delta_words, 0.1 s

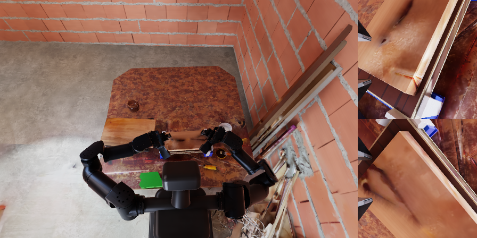R 177 1192 547, -20 90 39, -78 -39 49, 54. L -99 1189 526, 24 87 42, -86 39 -33, 55. Camera 1328, -1 87 50, 100 1 0

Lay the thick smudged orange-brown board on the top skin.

R right 1 up 13 away 1 tipaway 0 close 1 L left 2 up 12 away 1 tipaway 0 close 1
